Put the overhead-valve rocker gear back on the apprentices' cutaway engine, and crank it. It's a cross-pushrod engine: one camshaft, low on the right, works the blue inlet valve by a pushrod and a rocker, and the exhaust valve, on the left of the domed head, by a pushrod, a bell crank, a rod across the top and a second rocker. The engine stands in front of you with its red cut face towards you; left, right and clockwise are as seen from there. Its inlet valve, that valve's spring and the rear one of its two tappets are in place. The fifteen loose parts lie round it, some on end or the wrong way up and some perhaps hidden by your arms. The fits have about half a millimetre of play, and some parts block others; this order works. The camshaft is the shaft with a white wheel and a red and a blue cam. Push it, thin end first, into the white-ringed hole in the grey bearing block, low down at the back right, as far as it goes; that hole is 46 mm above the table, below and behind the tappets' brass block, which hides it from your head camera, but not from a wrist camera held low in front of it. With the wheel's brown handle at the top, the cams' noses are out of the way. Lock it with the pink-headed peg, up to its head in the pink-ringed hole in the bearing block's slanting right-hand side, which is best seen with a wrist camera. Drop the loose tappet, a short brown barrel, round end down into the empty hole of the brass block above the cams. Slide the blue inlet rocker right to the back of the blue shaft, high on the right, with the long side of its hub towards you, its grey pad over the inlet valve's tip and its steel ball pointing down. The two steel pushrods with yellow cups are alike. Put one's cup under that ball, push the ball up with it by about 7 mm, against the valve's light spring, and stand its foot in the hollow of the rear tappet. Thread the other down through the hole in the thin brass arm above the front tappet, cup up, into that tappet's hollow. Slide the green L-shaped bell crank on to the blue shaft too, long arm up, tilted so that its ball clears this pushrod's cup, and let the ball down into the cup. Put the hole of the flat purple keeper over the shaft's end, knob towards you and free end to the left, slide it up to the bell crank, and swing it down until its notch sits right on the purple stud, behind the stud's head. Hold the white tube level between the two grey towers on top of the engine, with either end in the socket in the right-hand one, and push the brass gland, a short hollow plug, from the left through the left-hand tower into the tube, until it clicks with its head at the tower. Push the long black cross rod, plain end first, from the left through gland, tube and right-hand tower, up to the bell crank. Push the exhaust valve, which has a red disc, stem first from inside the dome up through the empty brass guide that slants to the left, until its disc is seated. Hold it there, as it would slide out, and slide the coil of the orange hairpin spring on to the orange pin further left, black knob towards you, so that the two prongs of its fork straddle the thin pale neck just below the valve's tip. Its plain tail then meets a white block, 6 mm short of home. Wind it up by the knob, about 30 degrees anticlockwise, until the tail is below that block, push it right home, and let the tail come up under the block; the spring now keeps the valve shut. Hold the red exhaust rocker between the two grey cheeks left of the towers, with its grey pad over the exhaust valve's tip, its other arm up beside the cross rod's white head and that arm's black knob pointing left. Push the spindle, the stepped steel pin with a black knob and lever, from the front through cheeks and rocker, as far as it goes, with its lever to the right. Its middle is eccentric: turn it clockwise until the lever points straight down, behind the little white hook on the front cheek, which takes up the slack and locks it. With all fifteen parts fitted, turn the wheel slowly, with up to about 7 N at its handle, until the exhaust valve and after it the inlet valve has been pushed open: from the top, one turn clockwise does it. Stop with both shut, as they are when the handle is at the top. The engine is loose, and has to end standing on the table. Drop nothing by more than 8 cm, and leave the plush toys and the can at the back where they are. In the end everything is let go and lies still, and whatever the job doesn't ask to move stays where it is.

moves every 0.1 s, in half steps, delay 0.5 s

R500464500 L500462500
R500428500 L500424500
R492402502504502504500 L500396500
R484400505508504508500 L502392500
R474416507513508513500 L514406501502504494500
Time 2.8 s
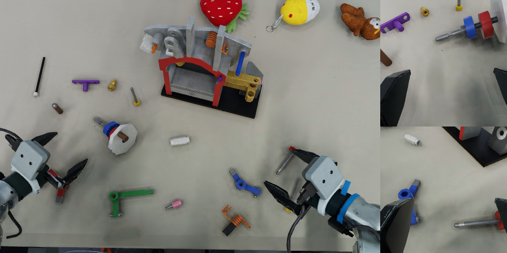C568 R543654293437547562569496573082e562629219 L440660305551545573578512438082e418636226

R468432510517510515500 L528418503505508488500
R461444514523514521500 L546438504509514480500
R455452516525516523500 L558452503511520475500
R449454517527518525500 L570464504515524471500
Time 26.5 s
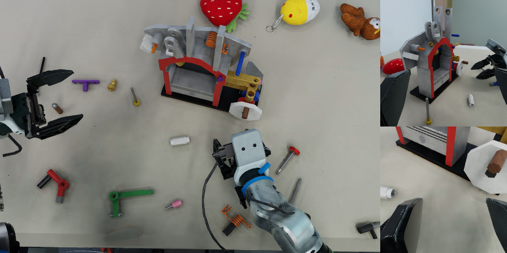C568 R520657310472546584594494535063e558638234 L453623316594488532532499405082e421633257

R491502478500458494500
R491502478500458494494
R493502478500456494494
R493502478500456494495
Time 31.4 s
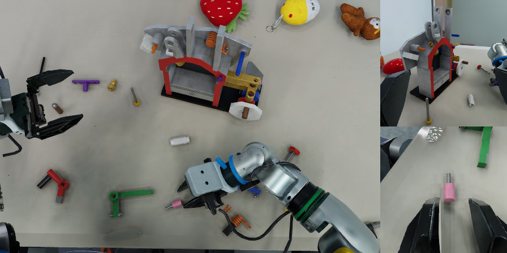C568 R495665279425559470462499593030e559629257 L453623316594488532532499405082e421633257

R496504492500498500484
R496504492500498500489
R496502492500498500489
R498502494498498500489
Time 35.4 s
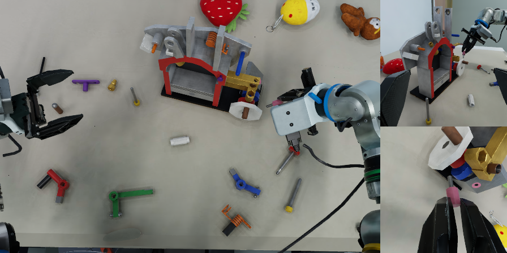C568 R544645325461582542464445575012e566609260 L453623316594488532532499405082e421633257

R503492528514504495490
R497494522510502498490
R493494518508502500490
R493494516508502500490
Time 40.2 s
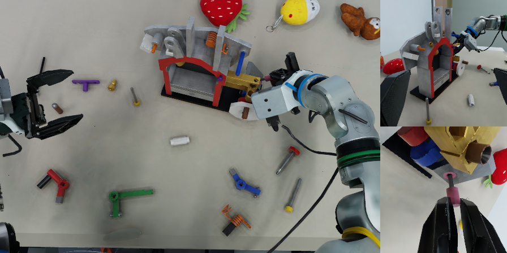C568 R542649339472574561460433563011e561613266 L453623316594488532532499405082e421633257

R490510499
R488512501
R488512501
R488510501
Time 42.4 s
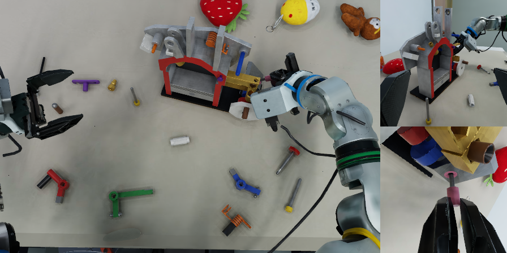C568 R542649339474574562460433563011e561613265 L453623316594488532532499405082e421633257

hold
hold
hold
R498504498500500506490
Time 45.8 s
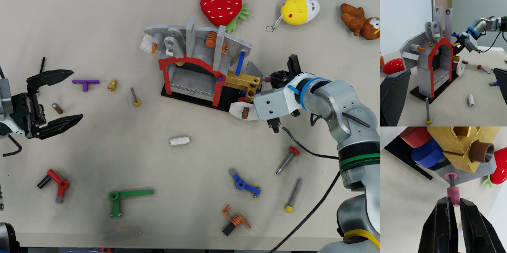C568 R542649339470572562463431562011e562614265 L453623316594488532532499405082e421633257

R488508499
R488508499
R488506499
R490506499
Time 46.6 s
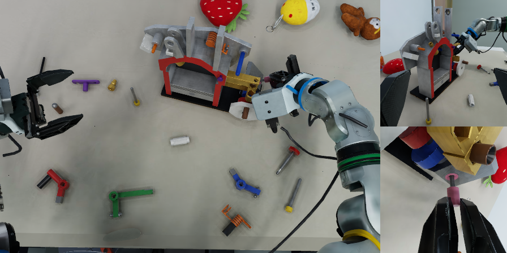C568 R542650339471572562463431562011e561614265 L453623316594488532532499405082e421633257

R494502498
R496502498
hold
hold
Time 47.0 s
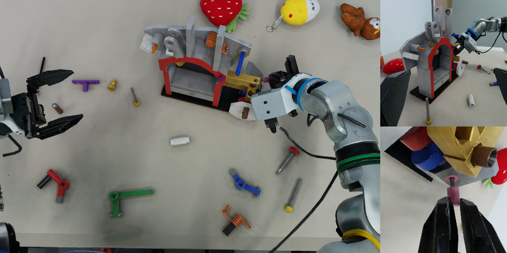C568 R542650339471572563463431562011e561614265 L453623316594488532532499405082e421633257

hold
hold
R494502502498500498490
R492506502498500496490
R490508502498500494490
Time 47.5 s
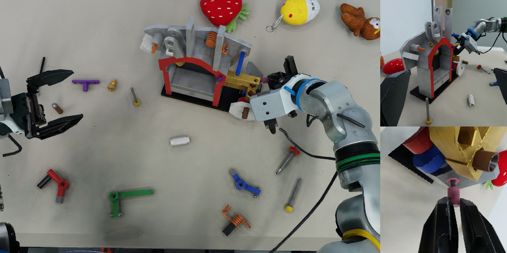C568 R541651339470572562462431562011e561614265 L453623316594488532532499405082e421633257

R490508502500500492490
R492506502500500494490
hold
hold
hold
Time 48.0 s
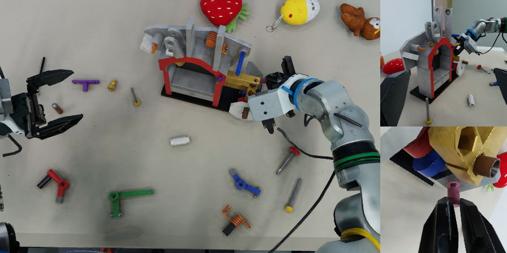C568 R540651339470573562462432562011e561614265 L453623316594488532532499405082e421633257

hold
hold
hold
hold
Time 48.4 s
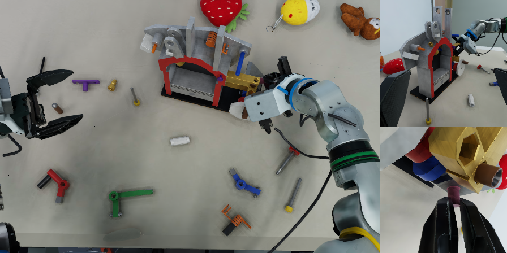C568 R540652339472574561460433562011e560615266 L453623316594488532532499405082e421633257

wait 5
R500502500
R502500500
R500500500500500500514
R500500500500500500508
R502500500500502500505
R514498503500506500500
R514498503
R514498503
R516486493
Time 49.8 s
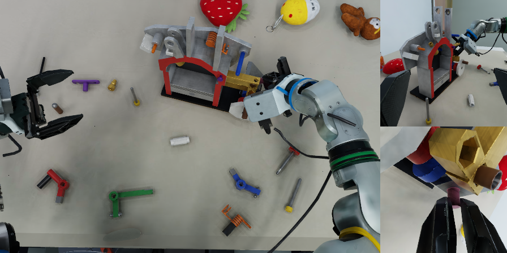C568 R538652339470574560458433562020e560615266 L453623316594488532532499405082e421633257

R517476483
R513468475
R509466476
R505478484
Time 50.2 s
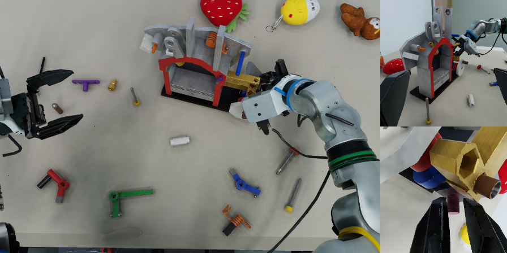C568 R538652339471574560459433562019e561615266 L453623316594488532532499405082e421633257

R502490492
hold
R504498500
R504498500
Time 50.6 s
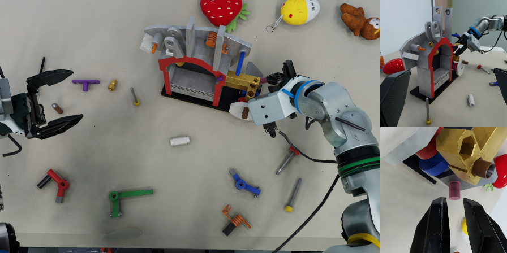C568 R541649336472574561459433562019e563613263 L453623316594488532532499405082e421633257

R504498500
hold
hold
hold
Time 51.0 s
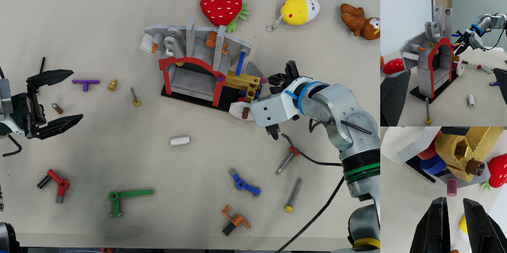C568 R541647335471574561459433562019e564612261 L453623316594488532532499405082e421633257

hold
R494484490499504514518 L488516501492488506492
R487468483500510530518 L474532501487474513492
R479458477500512542523 L464542502483464517490
R473452477500512544514 L462538506485462519494
R473448479500512546520 L460536506483462519491
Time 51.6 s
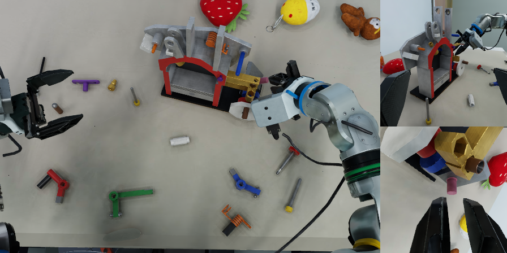C568 R541646335471574561459433562019e565612261 L453623316594488532532499405082e421633256

R473446479500512546514 L458536506483462519493
R473448479500512546520 L458538504483460519491
R475448477500512546514 L458538504483460519494
R475450477500512546514 L458538504483460521492
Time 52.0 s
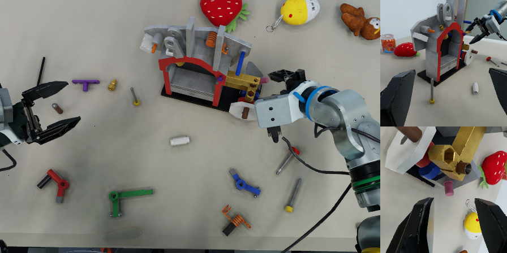C568 R539642331462569562478428566048e567612257 L448630316587500549549492413070e418634249

R477452477500514546507 L456540504483460521494
R475456479502514546500 L454542504483460521494
R477458479502514546500 L454542502483460521500
R477460479502512546500 L454544502481460519500
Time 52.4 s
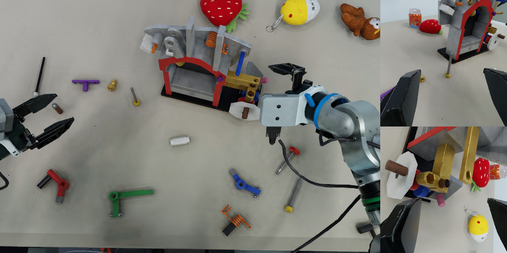C568 R536634326450558565503426568074e569611251 L441638316573516567569489428060e415634241

R479462479500512546500 L454546500481460519500
R479466479500514546500 L452548498481460519500
R481468477500514544500e500518470 L452548496479460521500
R481472477502514544500e499524470 L468534496485474515500
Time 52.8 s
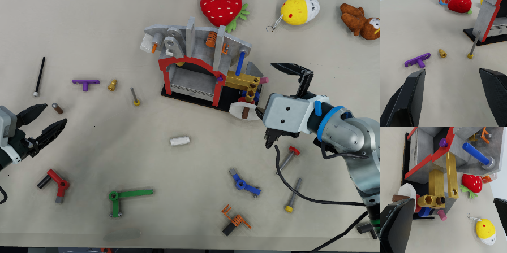C568 R532628322443544569529431567080e571610245 L434645317552532579584492447052e415633236

R483472479502514544500 L484520497492488508500
R481476479502514544500 L494508496498496502500
R479480477502512546500 L494504498
R481484475502512546500 L496504498
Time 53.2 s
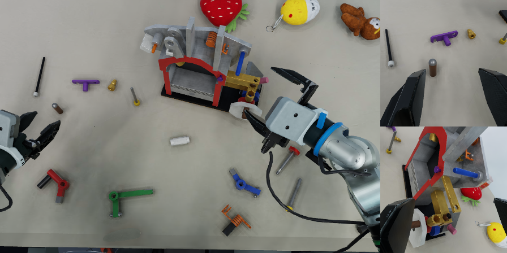C568 R528624318439529574551443565080e572610240 L427653317529545584595497469052e415634234

R483486475500512544500 L494504498
R483488477500512540500 L494502498
R483490479500510536500 L496502498
R485494481500508530500
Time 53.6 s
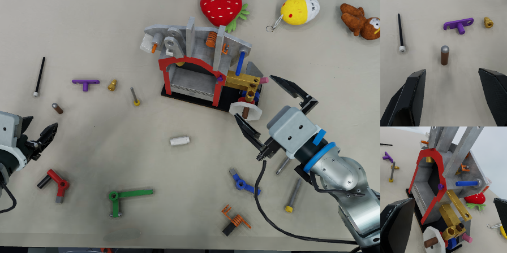C568 R525621314440513579570460559080e571615234 L425655317524549584596498473052e415634234

R489500487499506518500
R491502486499504516500
R489502487499506520500
R487502483499506524500
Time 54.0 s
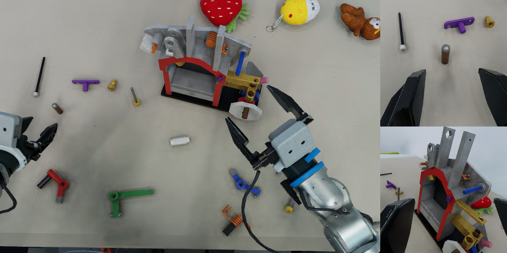C568 R522618310445498584582478553080e569620231 L425655317523549584597499474052e415635234

R487500483499506520500
R491504488499502512500
R494504492
R496504494
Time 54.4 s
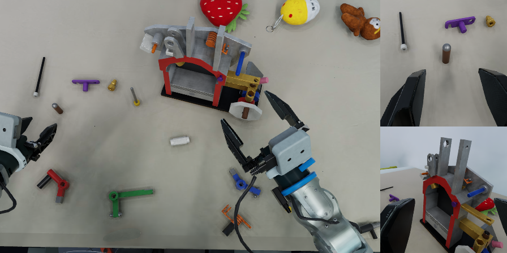C568 R521618308448493585585487551080e568623229 L425655317523549584597499474052e415635234

R496504496
R496506496
R496506496
R496504496
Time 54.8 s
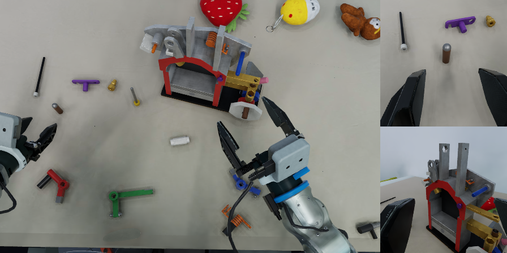C568 R520617307452488587588496548080e566626227 L425655317523549584597499474052e415635234

hold
hold
hold
hold
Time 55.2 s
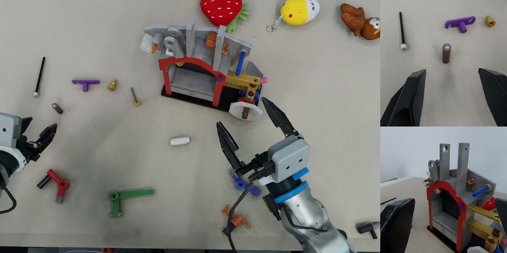C568 R520618306452488587588497548080e566627227 L425655317523549584597499474052e415635234

L505510520500500500479
L508518534500500502479
L508524536498500502489
L505528526
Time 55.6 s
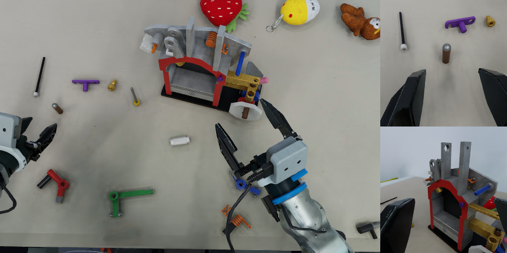C568 R519618306452488587588497548080e566627227 L425655317523549584597499474052e416635235

L507522524
L507518522
L507516518500502500500
L507514514
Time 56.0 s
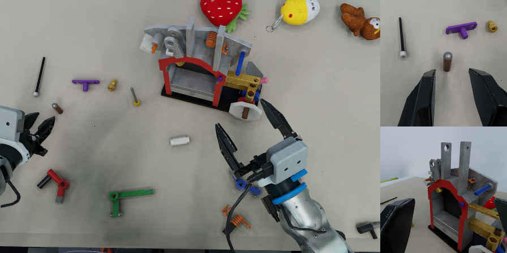C568 R519618306452488587588497548080e566627227 L426656321523548585597499474032e416635237

L507512514
L509510516
L507510516
L507508512
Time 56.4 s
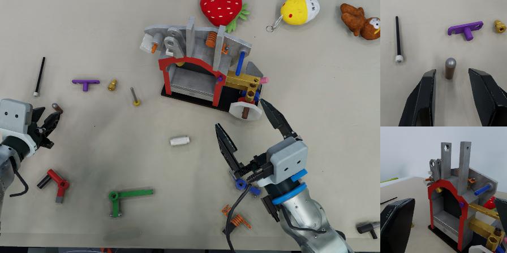C568 R519618306452488587588497548080e566627227 L426659325522549584597500475032e418636242

L504506506498502500469
L506502502498502500469
L506500502500502500484
L506500502500502500490
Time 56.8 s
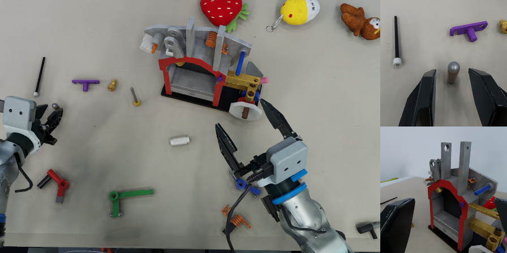C568 R519618306452488587588497548080e566627227 L427661328522549585597500475032e419637244

L506500502500502500490
L504500502500502500490
hold
hold
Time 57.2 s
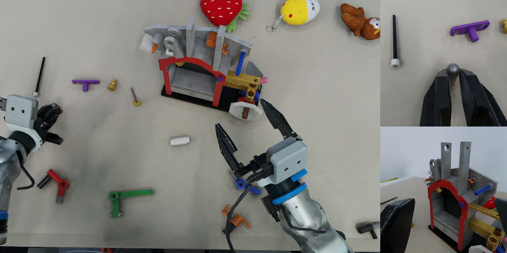C568 R519618306452488587588497548080e566627227 L427662328522549584597500475011e419637245

hold
hold
R488500495492488506488 L502474492502502502490
R473502489483476511488 L503448484506504506490
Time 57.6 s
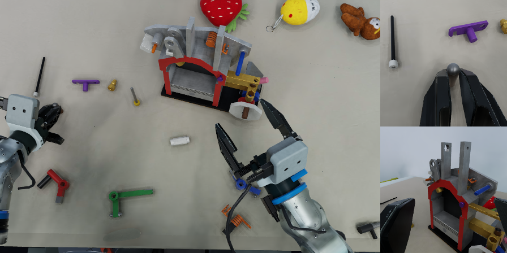C568 R519618306452488587588497548080e566627227 L428662329522549584597500474011e419637245

R463502486477468515485 L509442482515508511490
R459500484477466515491 L513452485523510515490
R459502484475466517487 L519464487527514521490
R461504482475466517491 L519466489533514524490
R461506482473466515488 L525468487535516526490
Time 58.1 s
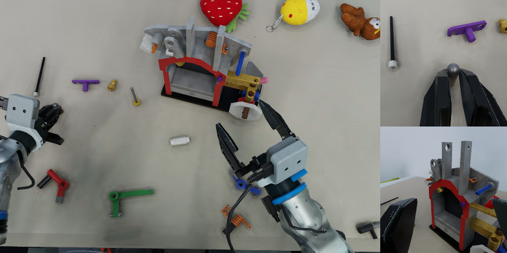C568 R518618306449489586586499551073e566626227 L428661328523549584596501473011e419637244

R463506484473466515491 L527472485535518528490
R463506486473466515487 L529472485536520530490
R465508486473466515491 L529472485535520528490
R465508484473466515488 L531474482535520528490
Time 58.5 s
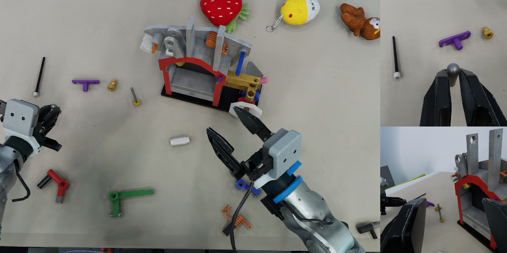C568 R510618302432494573572517568054e568623231 L431653324525540588593516466011e417636239

R465508484473466515492 L531476480535520528490
R465508484471466515494 L529478481535518528490
R463506484471466515500 L527478481535518528490
R465506484471466515500 L529480481535518526490
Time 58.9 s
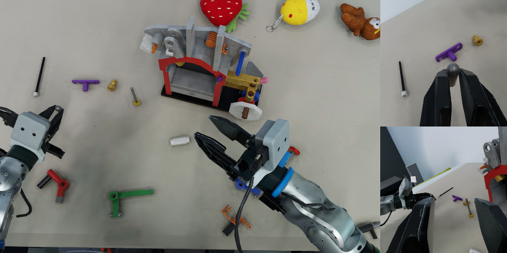C568 R503618300419497558554533577038e569623236 L435649322529527592584539462011e417636234

R465504484473468517500 L529482479533520526490
R465504486473468517500 L529482477531520526490
R465502486473466517500 L529482477531520528490
R480502491480478509500 L529482479533518528490
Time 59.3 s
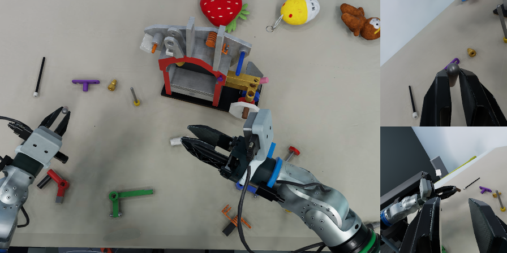C568 R496619296409496541534549580029e568624242 L440645319536513592571560463011e417637231

R494502496488490505500e486518509 L527482479533518528490
Re488518499 L527482479533518528490
R504496506 L527482477533520528490
R504496506 L527480479533518528490
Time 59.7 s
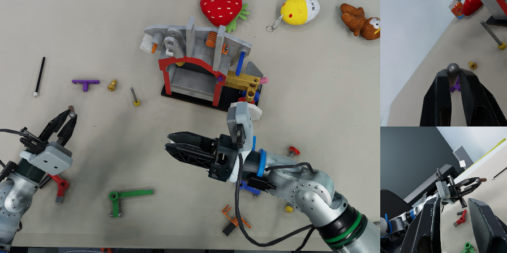C568 R490619294403492525515561578029e565626248 L445642316545503589557576469011e418637231

R502496506 L525480479533518526490
R502496504 L525480479533518526490
R502496502 L525480479533518526490
Re490514499 L525480479533518528490
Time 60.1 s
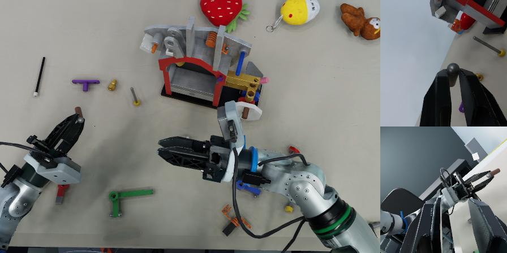C568 R488620292402490518507567574029e563629250 L450639312555495583539590480011e417636231

Re488518499 L525478479533518528490
L527478479533520526490
R502504502 L527478479533518526490
L527480479533518526490
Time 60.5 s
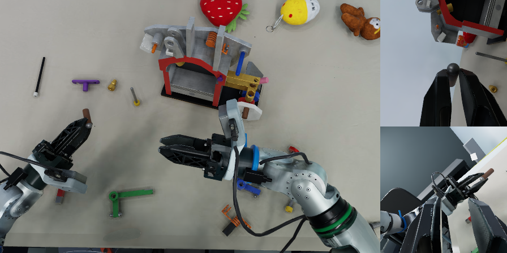C568 R488620293402491519508567574029e562629250 L455636309566489575522597495011e417636233

L525480477533518526490
L525480479533520526490
Re488514499 L525480479533520526490
Re488516499 L525480479533518526490
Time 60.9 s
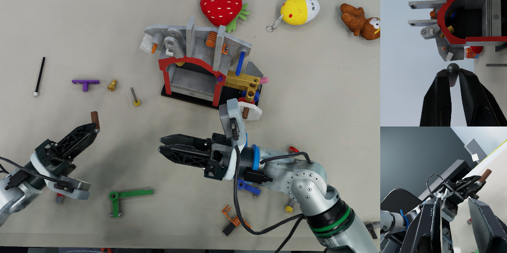C568 R488619293402490518507567574029e561630250 L461632305577488562503599515011e416635235

L525480477531518526490
L527478479531518526490
L527478479533518526490
L527480479533518524490
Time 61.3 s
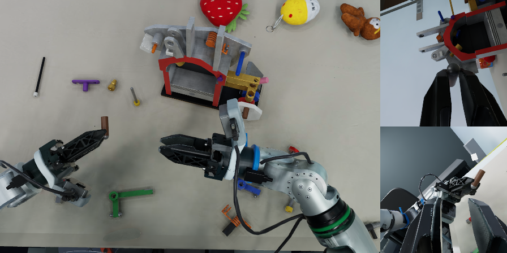C568 R488619293402490518507567574029e561631250 L466629302586491550489593535011e415633238

L525480479533518526490
Re488514501 L523482481529518525490
Re488514501 L519484483525516521490
L515488485521512515490
